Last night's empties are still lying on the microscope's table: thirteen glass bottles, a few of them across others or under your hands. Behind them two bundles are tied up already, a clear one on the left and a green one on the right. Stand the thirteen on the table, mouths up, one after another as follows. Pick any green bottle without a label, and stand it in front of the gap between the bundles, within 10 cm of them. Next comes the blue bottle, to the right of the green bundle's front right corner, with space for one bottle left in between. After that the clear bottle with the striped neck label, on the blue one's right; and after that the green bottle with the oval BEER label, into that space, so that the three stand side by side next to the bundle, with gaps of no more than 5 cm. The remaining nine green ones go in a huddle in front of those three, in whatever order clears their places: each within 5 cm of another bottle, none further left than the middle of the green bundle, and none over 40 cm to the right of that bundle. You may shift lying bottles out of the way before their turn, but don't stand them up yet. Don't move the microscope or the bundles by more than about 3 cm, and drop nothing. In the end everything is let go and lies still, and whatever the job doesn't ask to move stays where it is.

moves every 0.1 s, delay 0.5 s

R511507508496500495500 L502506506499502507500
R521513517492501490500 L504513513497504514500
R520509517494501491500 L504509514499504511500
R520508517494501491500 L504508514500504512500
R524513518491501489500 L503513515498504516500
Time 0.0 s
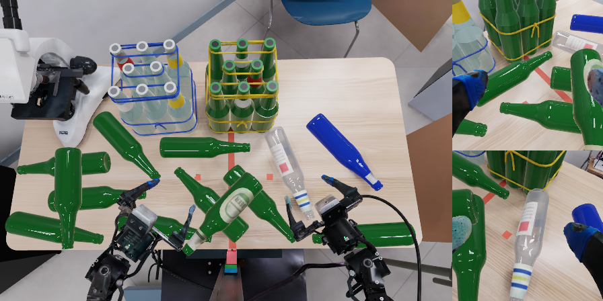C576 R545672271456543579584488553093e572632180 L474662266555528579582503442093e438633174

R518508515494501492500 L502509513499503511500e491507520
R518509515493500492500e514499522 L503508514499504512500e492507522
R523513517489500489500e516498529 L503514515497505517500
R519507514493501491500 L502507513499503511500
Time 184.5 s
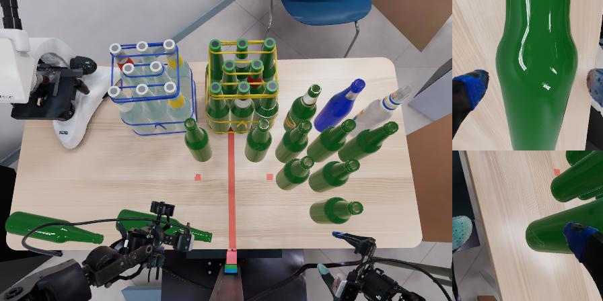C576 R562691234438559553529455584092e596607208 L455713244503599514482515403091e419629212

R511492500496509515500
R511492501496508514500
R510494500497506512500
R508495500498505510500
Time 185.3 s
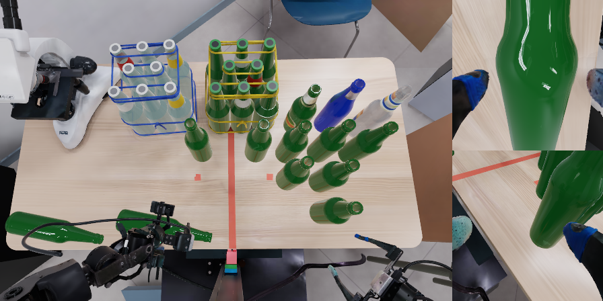C576 R569685233430536562562487577092e595613204 L455713244503599514482515403091e419629212

R506496502499505508500e496506491
R504498501499503505500e497504492
R503499499
hold
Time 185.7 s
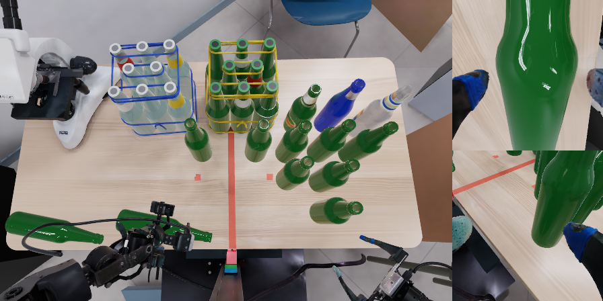C576 R571683234430531565567495574092e594614202 L455713244503599514482515403091e419629212

hold
hold
L500500500500499500460
L500500500500499500460
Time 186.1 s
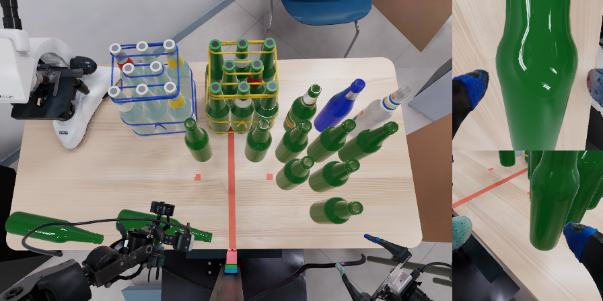C576 R572682235431526568570500571092e593616201 L455713244503599514482515403091e419629212

L501500500500500500460
L500500499500500500460
L500500499500500500460
L500500499500500500460
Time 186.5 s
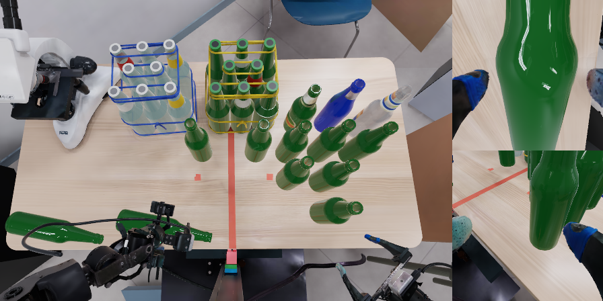C576 R572682235431526568570500571092e593616201 L455713245503599514482515403078e419629212

L503483499500499498490
L506467499500499495490
L518462504501499488490
L526466509503497484490
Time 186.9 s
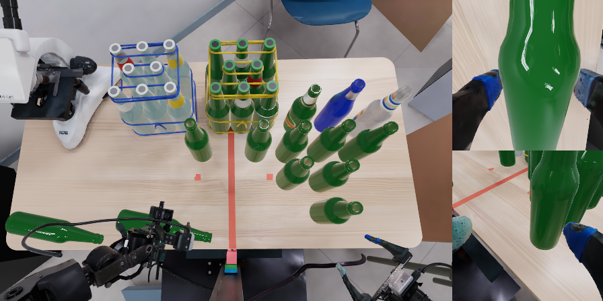C576 R573682235431526568570501571092e593616201 L455713245503599515483515403064e419628212

L519480507503498489490
L506491506502500496490
L498497504
L499498505
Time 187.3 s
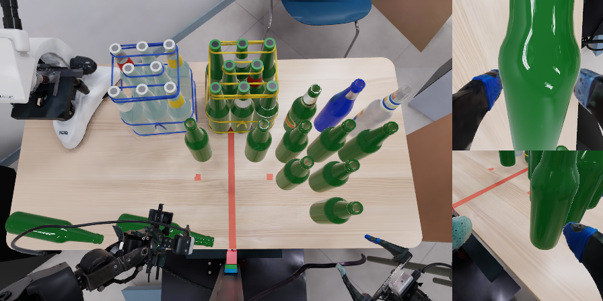C576 R573682235431526568570501571092e593616201 L459704243511599512485514402064e417625211

L499498504
L500498504
L500498503
L500498502
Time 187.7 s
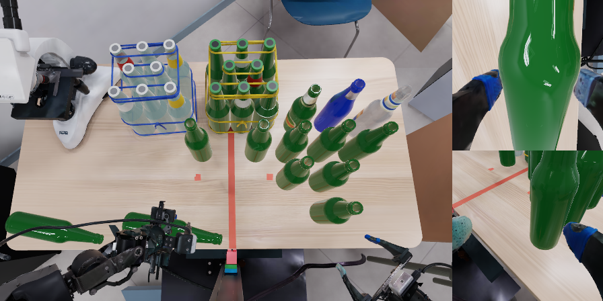C576 R573682235431526568570501571092e593616201 L464700244520597514488516402064e415621210

hold
hold
hold
hold
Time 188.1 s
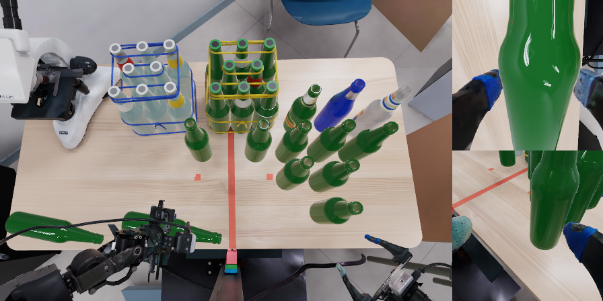C576 R573682235431526568570501571092e593616201 L463700244520597514489517402064e415621211

L514493502500498493490
L528487504500497486490
L523489504501498488490
L523490505501498489490
L531489504500497485490
L527490504501498487490
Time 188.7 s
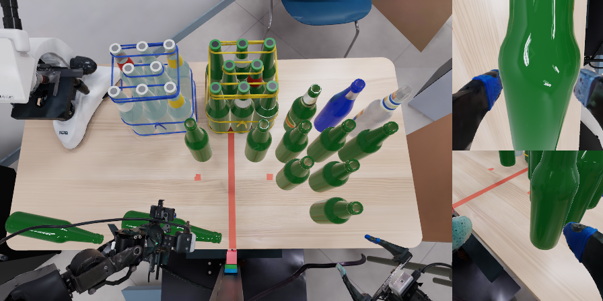C576 R573682235431526568570501571092e593616201 L465699245523596514490517402064e415621211

L527491503500498487490
L532490504500497485490
L528491503500498487490
L527492503499498487490
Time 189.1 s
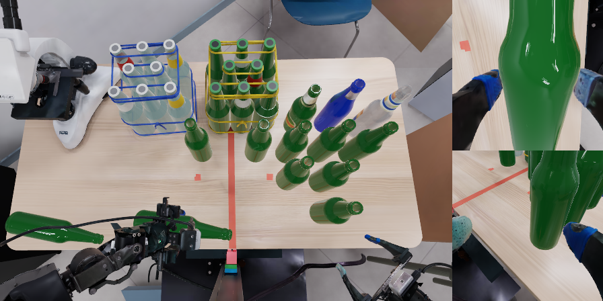C576 R573682235431526568570501571092e593616201 L475694247539590516497519402064e415622211

L532491504499497485490
L529491503500497487490
L528491502500498486490
L532491503499497484490
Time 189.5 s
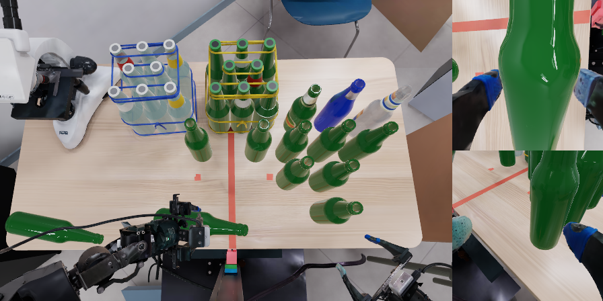C576 R573682235431526568570501571092e593616201 L486690248554582518502521402064e417625211

L529492503499498487490
L529492503499498487490
L534490504499497484490
L530490502500497486490
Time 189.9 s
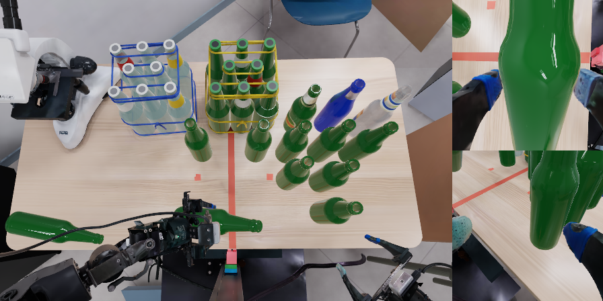C576 R573682235431526568570501571092e593616201 L495688250566572520508520402064e420630212

L530492501499498486490
L534492502499497484490
L530491502499498486490
L530491501499498486490
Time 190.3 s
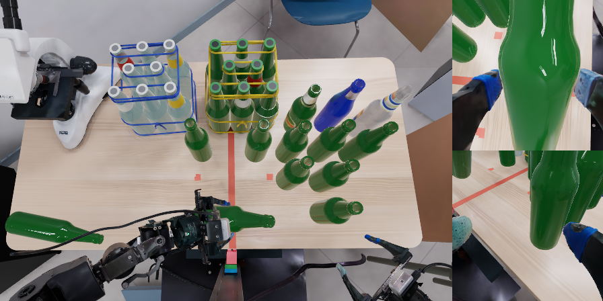C576 R573682235431526568570501571092e593616201 L507684253578558523516518403064e424635213

L534491503499497484490
L531491501499498486490
L531494500499498486490
L535495503499496484490
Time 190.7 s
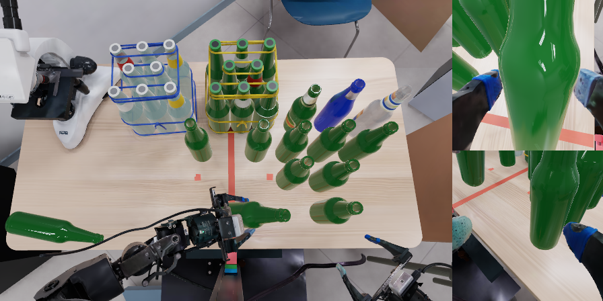C576 R573682235431526568570501571092e593616201 L519681254586543526522514403064e431642213

L529494501499497486490e527514495
L526499499499498487490e527511495
L525503502499497486490
L525503501499497487490
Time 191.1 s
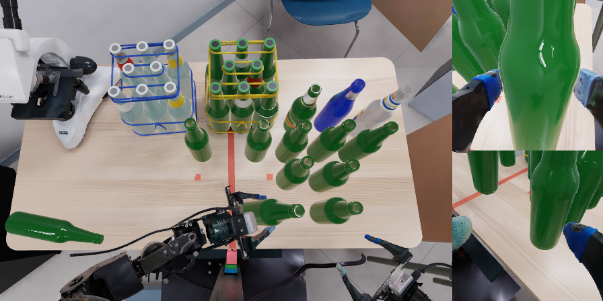C576 R573682235431526568570501571092e593616201 L529680257591528529528510404064e439647213

L517506500499498492490
L510508500499499495490
L507507500500500496490
L507504499501500496490
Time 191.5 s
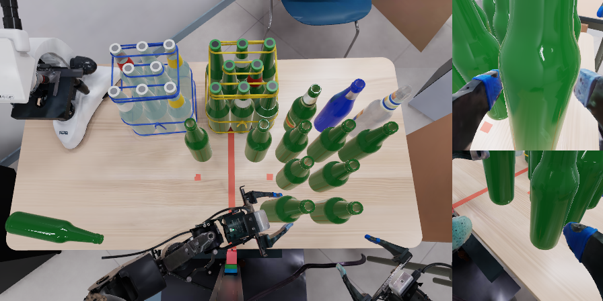C576 R573682235431526568570501571092e593616201 L540680258594511534533504406064e449652213

L508502499501500496490
L508501498500500496490
L507501499500500496490
L507501499501500496490
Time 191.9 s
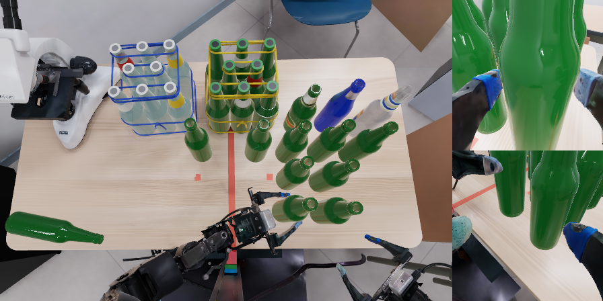C576 R573682235431526568570501571092e593616201 L544684259593505536536501407064e456653214

L506502498
L504502497
L503501497
L503500497
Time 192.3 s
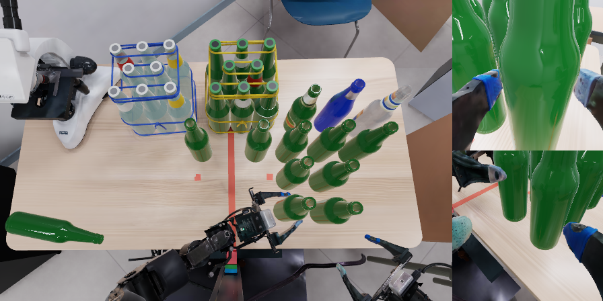C576 R573682235431526568570501571092e593616201 L545687259593502537537500407064e459654215

L503500497
L503500497
L503500497
L502500497
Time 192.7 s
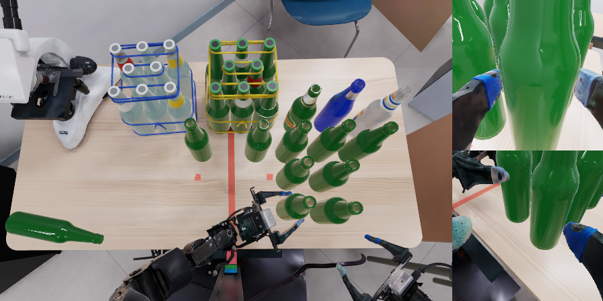C576 R573682235431526568570501571092e593616201 L546687260593500537537500407064e461654216

L501500498
hold
hold
L501501499499500500518
L501501499499500500518
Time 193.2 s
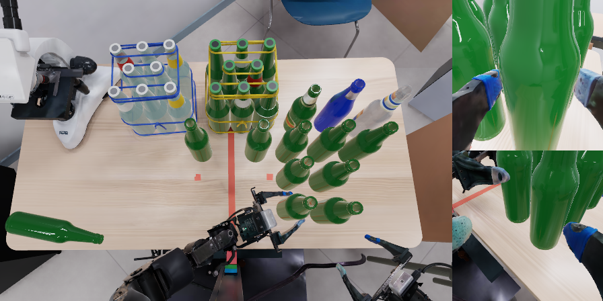C576 R573682235431526568570501571092e593616201 L546687260593500537537500407064e461654216

L500500500500500500514
L498501501
L498501501
hold
hold
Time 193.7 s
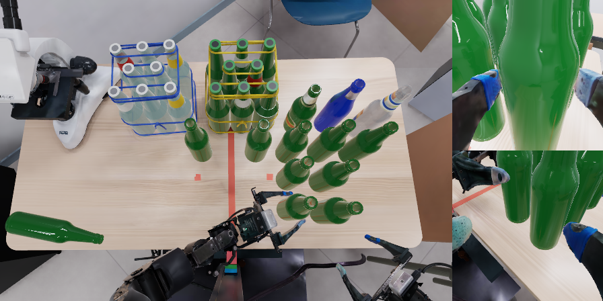C576 R573682235431526568570501571092e593616201 L547686259593499537537500407078e461654216

L486501496
L472501490
L463503489500501502500
L463502490500501503500
L469500494501501503500
L468501495501501505500
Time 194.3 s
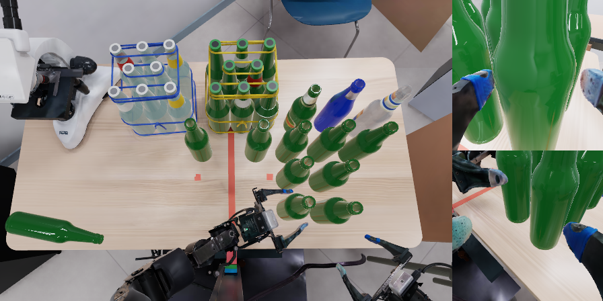C576 R573682235431526568570501571092e593616201 L546686259593499537537500407080e459654215

L465501496502501506500
L463503497502501507500
L478502498501501504500
L478501498501501505500
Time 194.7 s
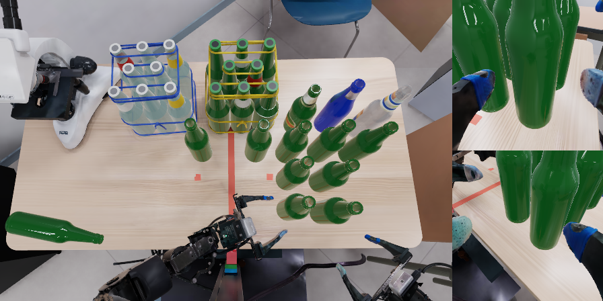C576 R573682235431526568570501571092e593616201 L531688254594503535535502406080e448651211

L470501497501501507500
L461505498502501509500
L477503499501501505500
L478501498501501505500
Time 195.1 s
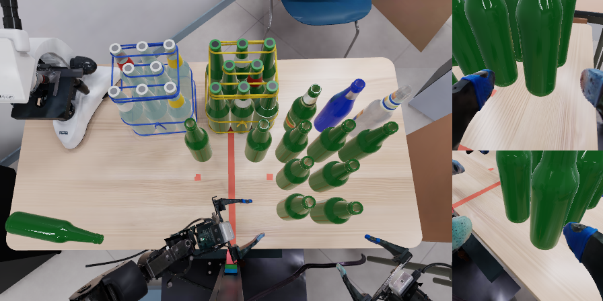C576 R573682235431526568570501571092e593616201 L518689253593510534534507406080e437647209

L471501498501501507500
L461504498502501510500
L476502498501501506500
L478501498501501506500
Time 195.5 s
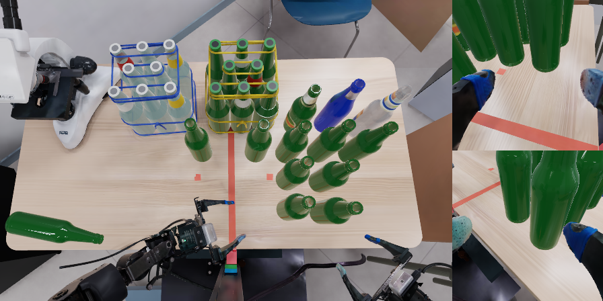C576 R573682235431526568570501571092e593616201 L507690252593518533531512406080e430641208

L471501497502501508500
L461503498502501511500
L476501498501501506500
L478500499501501506500e493489494
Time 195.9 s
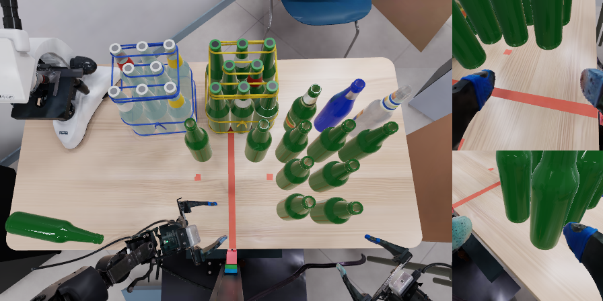C576 R573682235431526568570501571092e593616201 L495691251591527532529516406080e424635207

L471501498501501508500e491485494
L461502498501500511500
L476501498501501507500
L477500498501501507500
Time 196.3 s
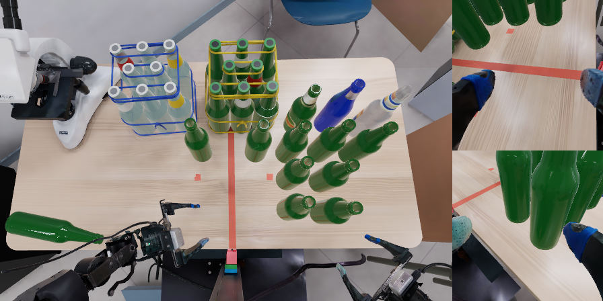C576 R573682235431526568570501571092e593616201 L484692249588537531525520405080e419629206

L470500498501501509500
L461501498502501512500
L476501499501500507500
L476501499501501507500
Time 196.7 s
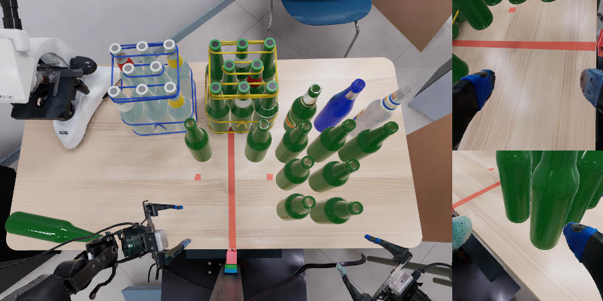C576 R573682235431526568570501571092e593616201 L473693248583546530521524405080e416623205

L469500499501501509500
L460500499501501513500
L475500499501500508500
L476500499500500508500
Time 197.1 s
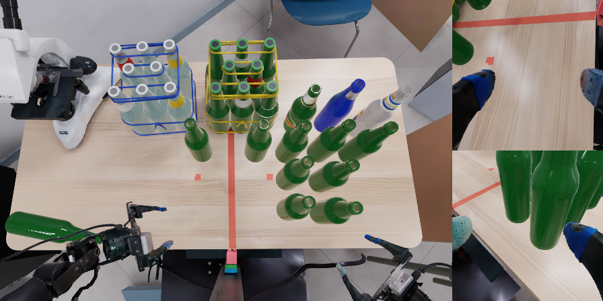C576 R573682235431526568570501571092e593616201 L462693247578556530517527405080e413616205

L468499498500501510500
L460499498500501513500
L474500499500501508500
L476499498500501508500
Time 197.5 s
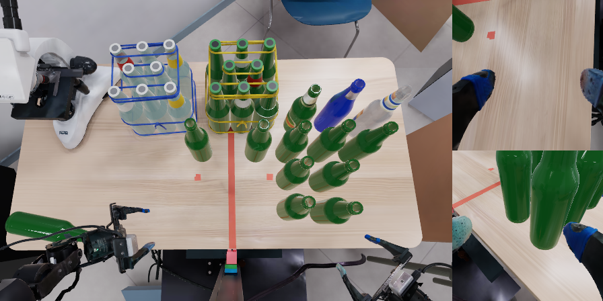C576 R573682235431526568570501571092e593616201 L450693246571564529512530405080e412610206

L468498498500501511500
L460497498500501513500
L475499499500500508500
L475499498500500509500
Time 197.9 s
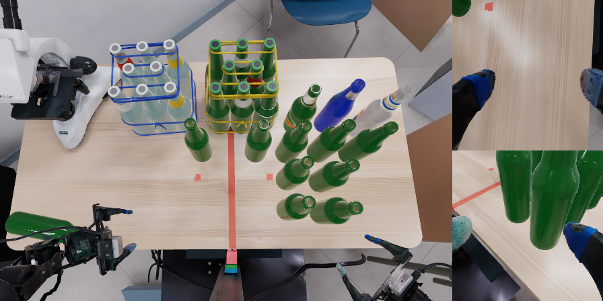C576 R573682235431526568570501571092e593616201 L439692245562573528507530405080e411605206

L468498496499501512500
L462497496499501514500
L462496497499500514500
L462496496499500514500
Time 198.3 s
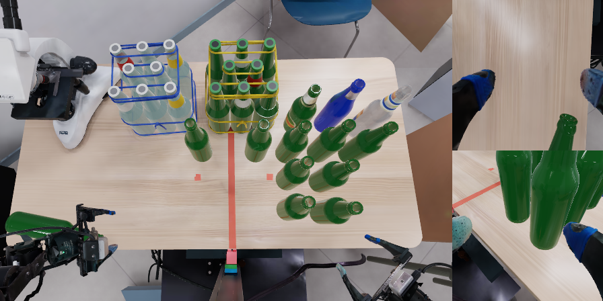C576 R573682235431526568570501571092e593616201 L427692245552581527503531405080e411601207

L466496497499501513500
L465496497499501514500
L463496496498500515500
L469496496498500513500
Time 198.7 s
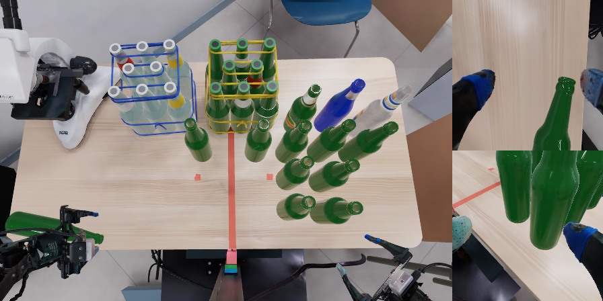C576 R573682235431526568570501571092e593616201 L415691243539588526497529404080e411597207

L469497496499500514500
L465498495498500516500
L474498496498499512500
L478502498499499511500
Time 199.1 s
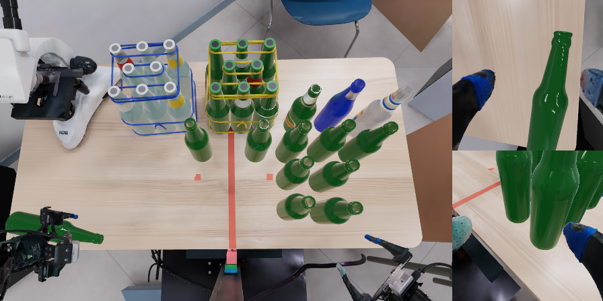C576 R573682235431526568570501571092e593616201 L401689241521595523490526404080e411594208

L477506498498500512500
L479507499498499512500
L487510501500499507500
L493511502500500504500
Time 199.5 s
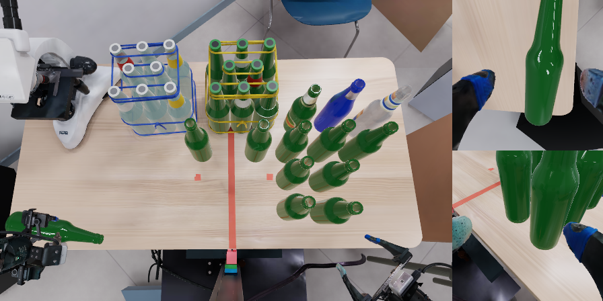C576 R573682235431526568570501571092e593616201 L389688240503598521486521403080e411593208

L494510502500499503500
L495508503
L495506503500499502500
L496506502500499503500
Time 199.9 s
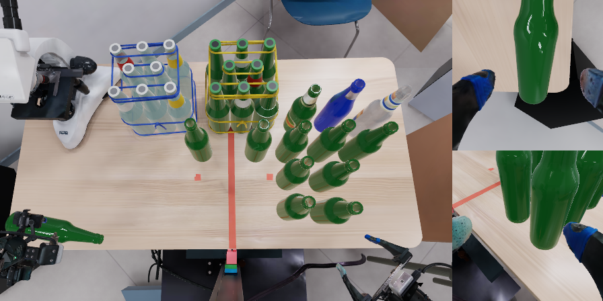C576 R573682235431526568570501571092e593616201 L382691239489598518483516403080e411595208

L497506503
L497507502500500502500
L497504502
L499501502
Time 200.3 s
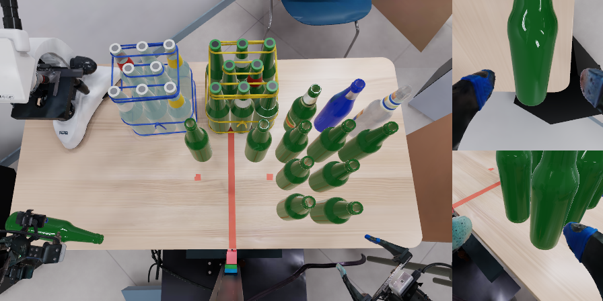C576 R573682235431526568570501571092e593616201 L380695239485597517483514402080e411600207

hold
hold
hold
L497512504501500500512
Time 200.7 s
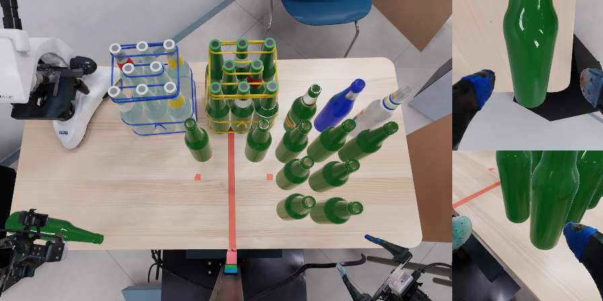C576 R573682235431526568570501571092e593616201 L379697239483597517483514402080e411603207

L495523505501499500512
L497526505500498499507
L496515505
L496510505
L497511503
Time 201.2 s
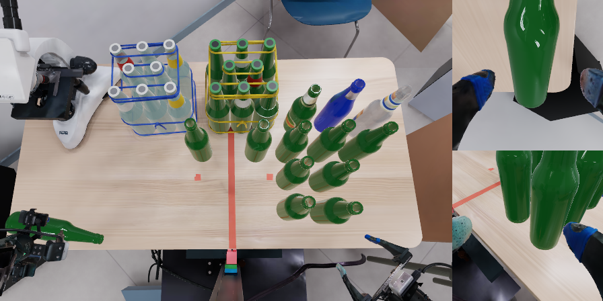C576 R573682235431526568570501571092e593616201 L377698240482597517482514403085e411606207

L499512503
L499510502
L499508502
L499508502
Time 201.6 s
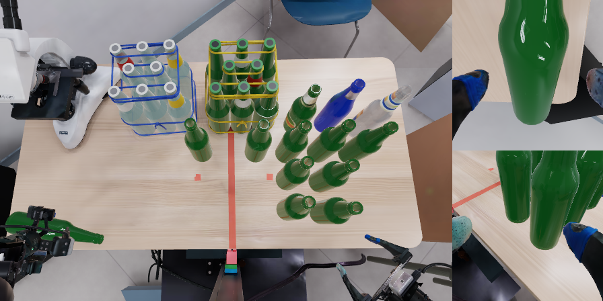C576 R573682235431526568570501571092e593616201 L376706241482597517483514402091e413616207

L500508502
L499507502
L500505501
L500502501
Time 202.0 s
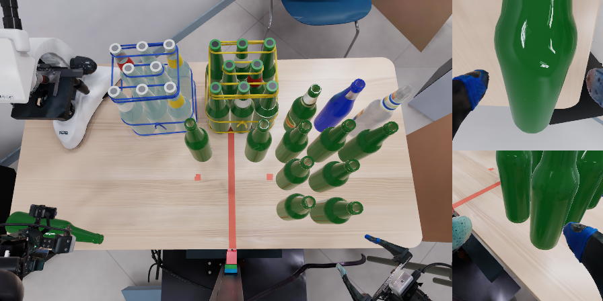C576 R573682235431526568570501571092e593616201 L375710242482597517484514402091e415621209

hold
hold
L502501500
L502501500
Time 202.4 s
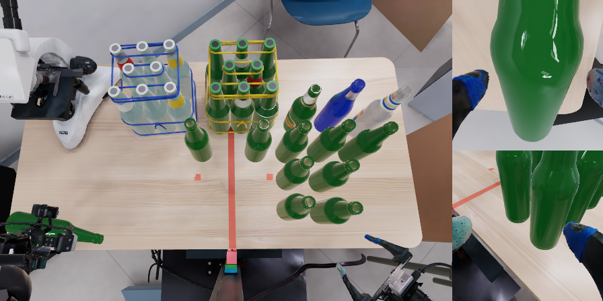C576 R573682235431526568570501571092e593616201 L375712243482597517484514402091e416624210

hold
L501501500500500500460
L501501500500500500460
L500501500500500500460
L500500499500500500460
L500501499500500500460
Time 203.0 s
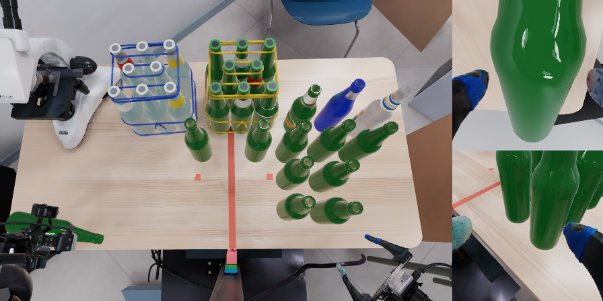C576 R573682235431526568570501571092e593616201 L375712243482597517484514402091e416624211

L500500499500500500460
L503484500500500498490
L506467500500500496490
L514462508502500490490
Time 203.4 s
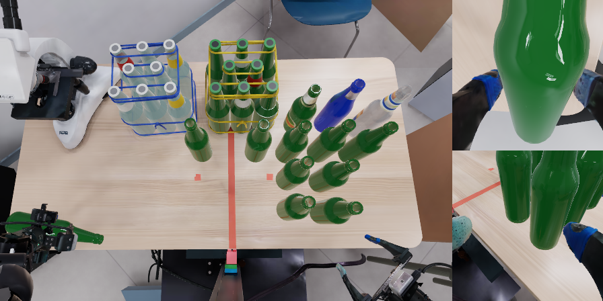C576 R573682235431526568570501571092e593616201 L375712243482597518483515403064e416624211

L519464516503499486490
L514480512502499490490
L503491507502500497490
L495495503
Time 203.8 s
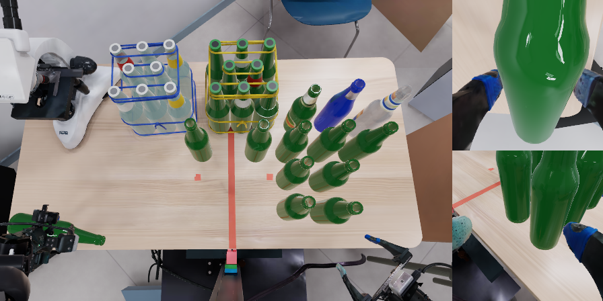C576 R573682235431526568570501571092e593616201 L379709242488598516485514402064e415620209

L495495503
L495495503
L495495503
L496496503
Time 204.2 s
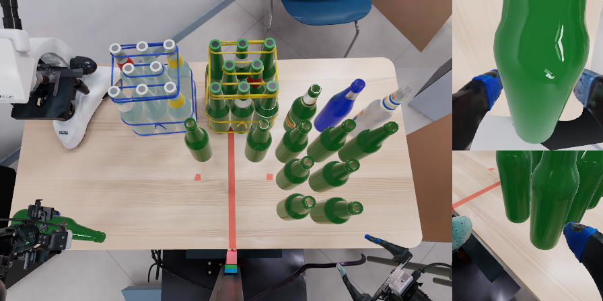C576 R573682235431526568570501571092e593616201 L385701245501598518488518402064e412612207

L497497503
L499498502
hold
hold
